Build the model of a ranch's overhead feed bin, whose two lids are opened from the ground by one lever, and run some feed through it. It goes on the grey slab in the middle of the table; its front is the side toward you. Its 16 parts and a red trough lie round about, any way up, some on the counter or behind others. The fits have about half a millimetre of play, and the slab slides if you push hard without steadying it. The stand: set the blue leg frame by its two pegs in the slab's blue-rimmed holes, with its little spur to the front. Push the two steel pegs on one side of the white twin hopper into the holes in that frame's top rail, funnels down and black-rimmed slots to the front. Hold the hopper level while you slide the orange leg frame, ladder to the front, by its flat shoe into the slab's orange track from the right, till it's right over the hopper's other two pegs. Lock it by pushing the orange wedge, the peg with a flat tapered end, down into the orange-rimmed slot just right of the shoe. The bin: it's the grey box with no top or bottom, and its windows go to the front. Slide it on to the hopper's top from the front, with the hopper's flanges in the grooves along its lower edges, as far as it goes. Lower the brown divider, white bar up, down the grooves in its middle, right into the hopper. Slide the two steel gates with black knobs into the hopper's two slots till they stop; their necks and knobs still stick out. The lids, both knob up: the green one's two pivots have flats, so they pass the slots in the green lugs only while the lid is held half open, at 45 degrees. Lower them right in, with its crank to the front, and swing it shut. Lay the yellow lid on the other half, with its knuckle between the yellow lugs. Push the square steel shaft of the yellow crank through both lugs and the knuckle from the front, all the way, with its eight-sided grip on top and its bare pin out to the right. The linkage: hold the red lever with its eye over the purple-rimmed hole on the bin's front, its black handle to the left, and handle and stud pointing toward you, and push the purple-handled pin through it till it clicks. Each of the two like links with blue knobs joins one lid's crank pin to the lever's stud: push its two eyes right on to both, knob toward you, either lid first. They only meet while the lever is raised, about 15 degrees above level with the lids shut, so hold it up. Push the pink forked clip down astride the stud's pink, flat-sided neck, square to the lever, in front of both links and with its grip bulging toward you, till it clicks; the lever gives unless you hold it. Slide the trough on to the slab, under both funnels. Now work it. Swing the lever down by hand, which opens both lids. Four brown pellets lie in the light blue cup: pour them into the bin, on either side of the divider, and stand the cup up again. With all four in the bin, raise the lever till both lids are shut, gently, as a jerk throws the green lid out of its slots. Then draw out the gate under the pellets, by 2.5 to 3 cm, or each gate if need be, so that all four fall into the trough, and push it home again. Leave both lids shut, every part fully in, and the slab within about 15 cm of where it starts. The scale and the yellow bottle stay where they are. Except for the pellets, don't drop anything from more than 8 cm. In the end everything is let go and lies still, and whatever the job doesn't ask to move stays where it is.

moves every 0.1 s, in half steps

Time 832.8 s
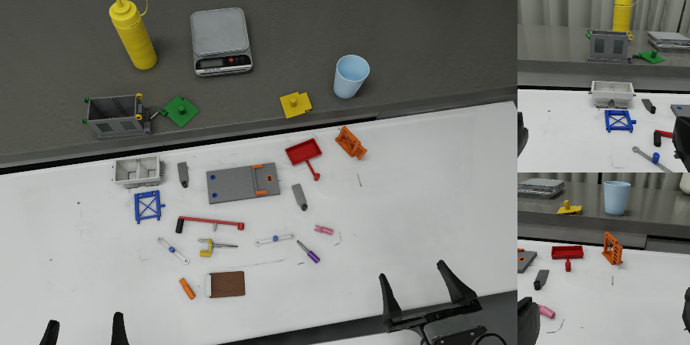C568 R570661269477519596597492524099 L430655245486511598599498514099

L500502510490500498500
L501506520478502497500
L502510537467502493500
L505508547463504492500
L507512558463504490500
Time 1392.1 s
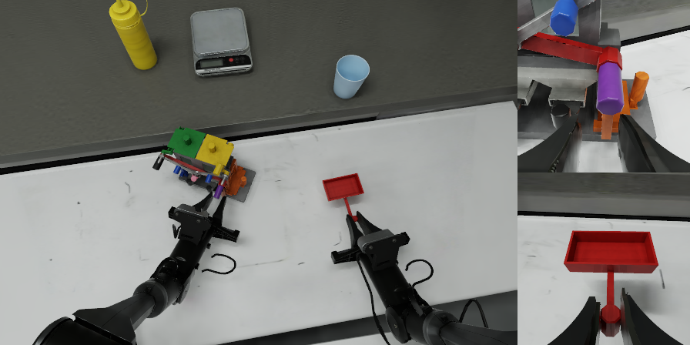C568 R551681299474537589596500528012 L477687310530535589595500468024

L502522514
L502520514
L502520514
L502520514
L500520514
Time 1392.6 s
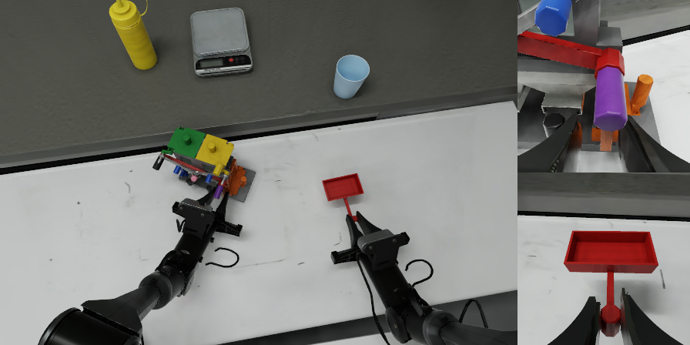C568 R551681299473537589596500528012 L479689314530536588595500468024

L498516510
L497514508
L497514506
L497514504
L496512501
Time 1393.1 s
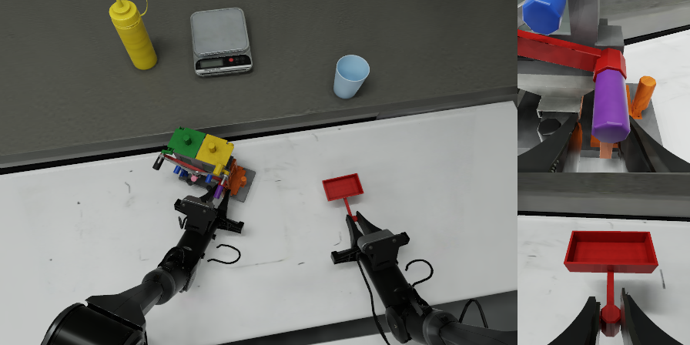C568 R551681299473537589596500528012 L479690315530536588595500468024

L496510501
L496510499
L494510499
L494508499
L496506499
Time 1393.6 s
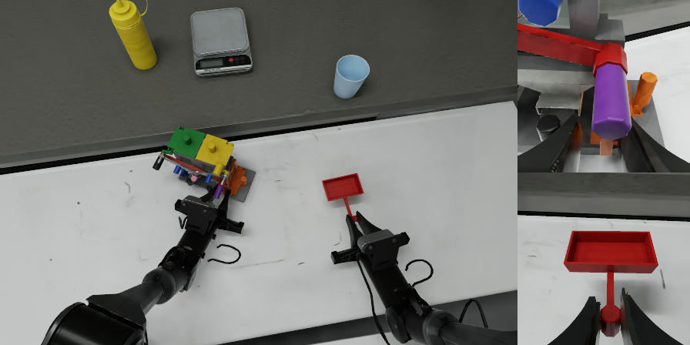C568 R551681299473537589596500528012 L479691315530537588595500468024

L498504500
hold
hold
hold
L500500500500500500476
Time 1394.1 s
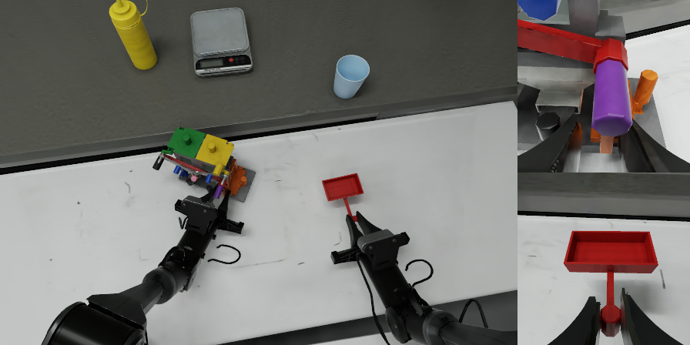C568 R551681299473537589596500528012 L479691315530538588595500468024

L500500500500500500476
L498500500500500500490
L496500501500498500492
L496500501500498500492
L496500501500500500492
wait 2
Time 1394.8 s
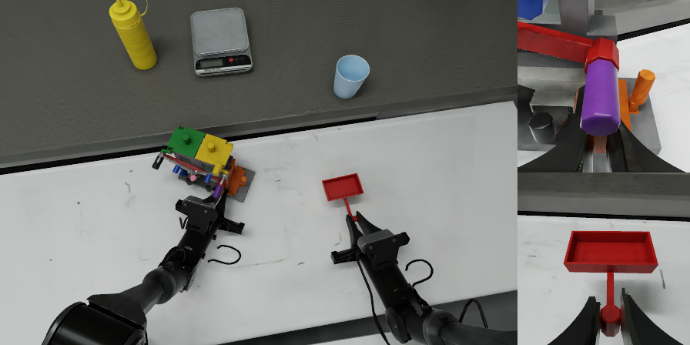C568 R551681299473537589596500528012 L480691315530538588594500467008

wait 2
L500500500
L502500500500498500492
L506500501500496500492
L510500502500494500492
L516500503500490500492
L522500502500490500492
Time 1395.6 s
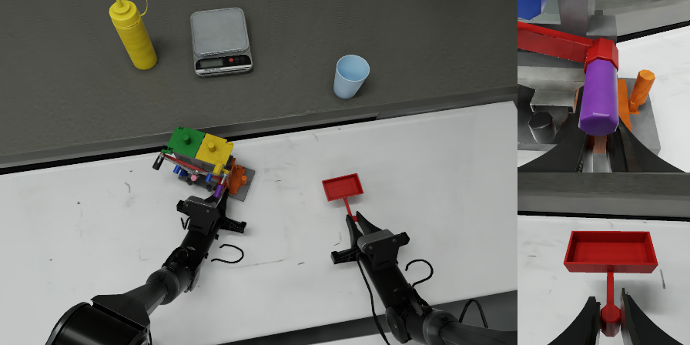C568 R551681299473537589596500528012 L480691315527538589596501470008

L526500502500488498492
L530500501500488498492
L536500500498486498492
L543498497498488498492
L547498495498488500492
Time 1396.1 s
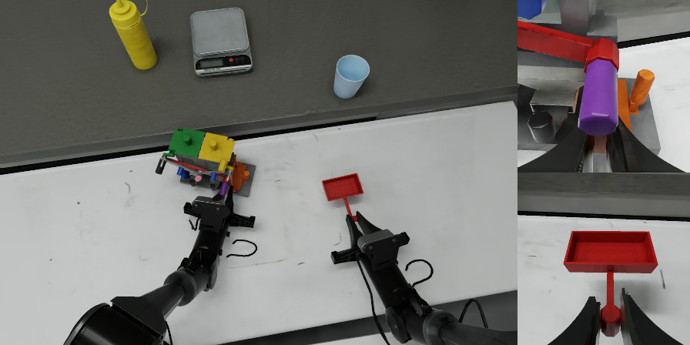C568 R551681299473537589596500528012 L483691317516537591598500483008

L552498494500488500492
L558498493500488500492
L562498492500490500492
L564498492500492500492
L566498490500492500492
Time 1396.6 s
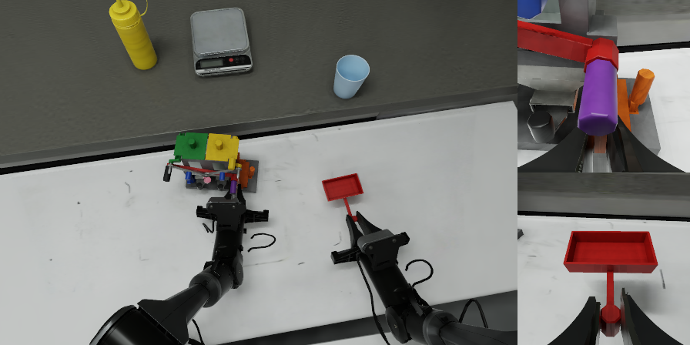C568 R551681299473537589596500528012 L487691318504538593600500496008

L569498489500494500492
L571496487500494500492
L571498487500496500492
L573496487500498500492
L573496487500500500492
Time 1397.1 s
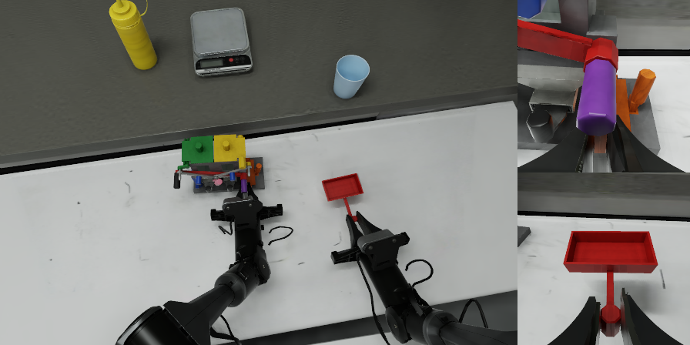C568 R551681299473537589596500528012 L493691319490537592599499511008

L571496485500502500492
L565496484500506502492
L563496484500508502492
L565496484500510500492
L563496486500512500492
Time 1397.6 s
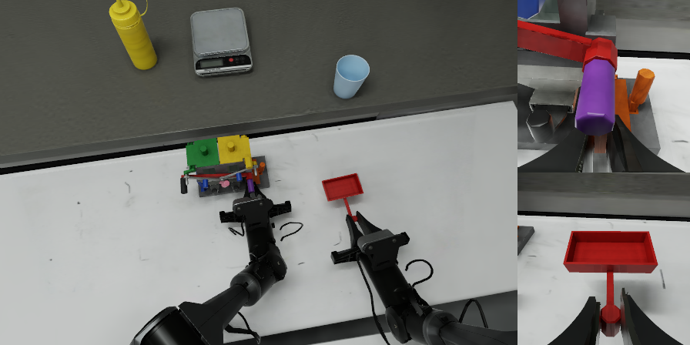C568 R551681299473537589596500528012 L495691319482537591598500519008

L563496486498512500492
L565496486498512500492
L565496484500514500492
L561496483500516500492
L559496485500518500492
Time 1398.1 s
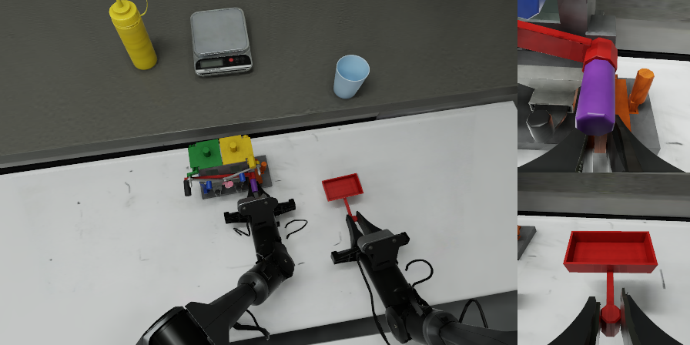C568 R551681299473537589596500528012 L497691320479537590597500523008

L559496485500518500492
L557496485500518500492
L557496485500520500492
L553496486500518500492
L542496491500516500492
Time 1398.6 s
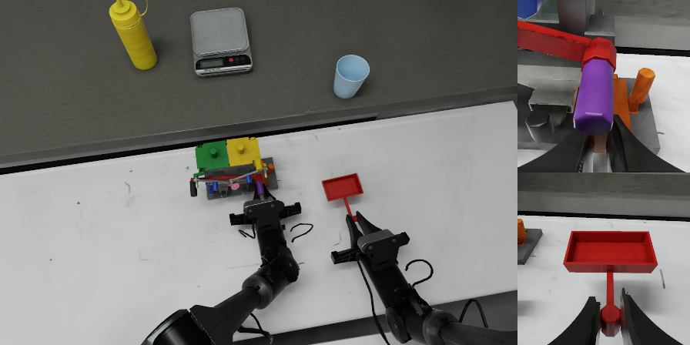C568 R551681299473537589596500528012 L501691318482537591598500519008

L527496494500510500492
L514496498500506500492
L508496499
L508498501
L506496501
L506498501
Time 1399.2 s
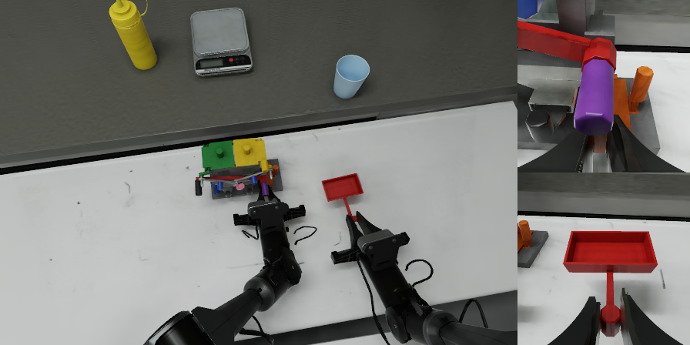C568 R551681299473537589596500528012 L503691318485537592599500516008

L504498501
hold
hold
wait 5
L498498500500500500514
L498498500500500500510
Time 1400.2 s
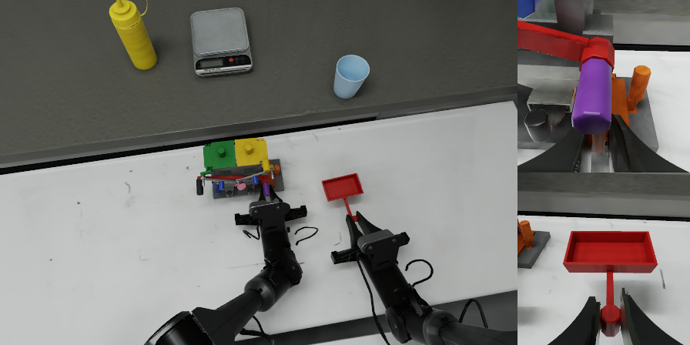C568 R551681299473537589596500528012 L505691317487538592599500514014

L496498499500500500507
L487496504
L487496504
L487498504
L489494494
L490490484
L493486468
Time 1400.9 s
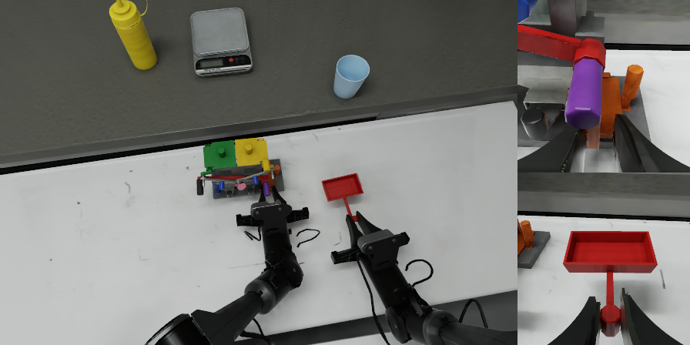C568 R551681299473537589596500528012 L506691317488538592599500513018

L495486455
L494480438493504503510
L492478426485510506510
L471470430477518506517
L453470438470522507512
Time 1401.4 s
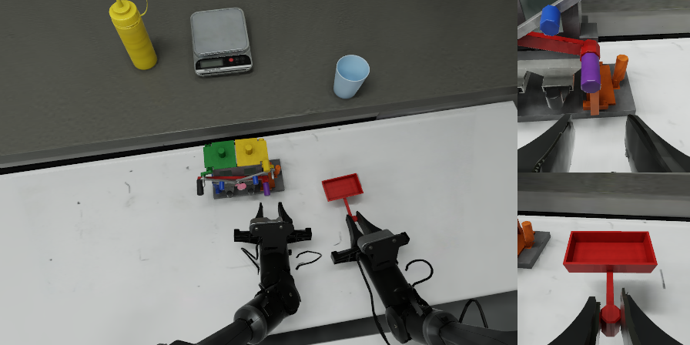C568 R551681299473537589596500528012 L507682303497544590600502502036

L435464449469526505518
L421460459467528501513
L410456467472530498518
L410456469477534494512
L416458468483536493518
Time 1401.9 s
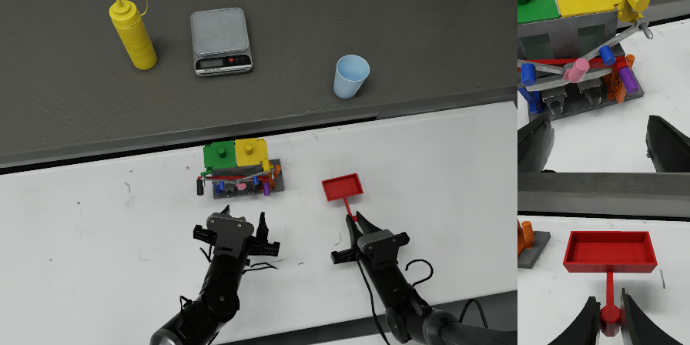C568 R551681299473537589596500529012 L492666295519556581598499478066

L420458467489536490513
L424456466498534489518
L428454466504532486512
L431448465514530488517
L433442463520526487512
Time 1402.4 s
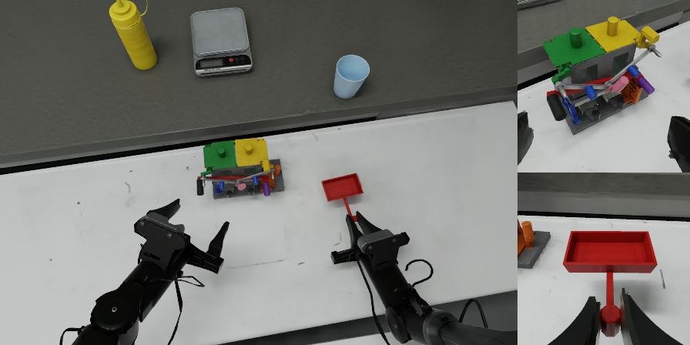C568 R551681299473537589596500529012 L473650289537548580591501458095

L442444470523518485506
L451450476521510485500
L478476488509506483500
L500498498499506482500
L514512504491506480500
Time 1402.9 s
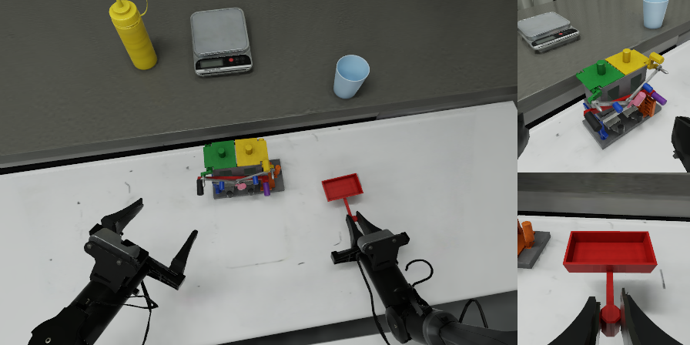C568 R551681299473537589596500529012 L463639284540536585588510454098

L515518506489504478500
L515518508489502478500
L515518508489502478500
L513516508489502480500
L509512506492502487500
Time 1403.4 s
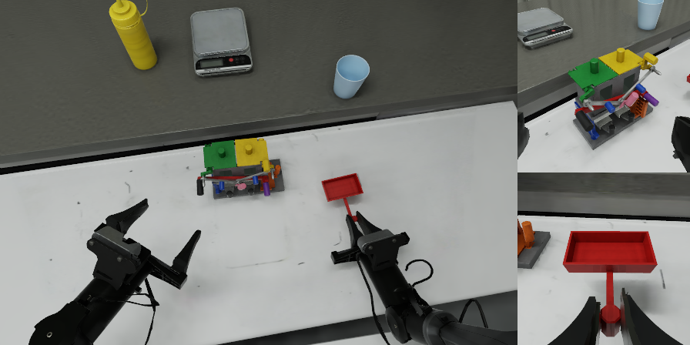C568 R551681299473537589596500529012 L465641285543536583588504453098

L506506503495502491500
L504500501497500493500
hold
hold
hold
